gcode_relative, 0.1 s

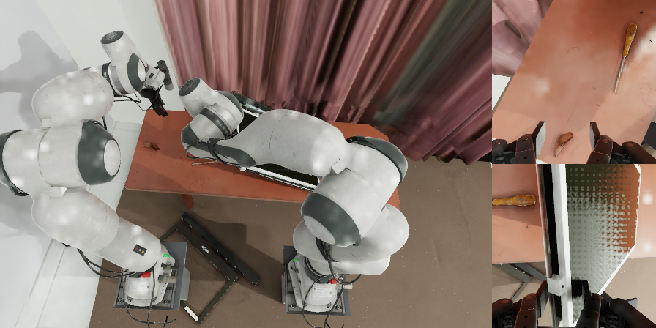R 331 -15 269, -5 -37 -93, 3 -93 37, 42. L 536 291 258, 5 -18 -98, -93 -37 2, 55. Camera -180 -41 1171, 47 0 -88, 3 -100 2

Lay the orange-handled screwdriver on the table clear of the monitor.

T1 G91 G1 X0.4 Y-7.2 Z6.9 A1.3 B0.1 C0.0 S2.8
T2 G91 G1 X-3.6 Y-9.7 Z-7.6 A0.3 B0.0 C-0.8 S55.2
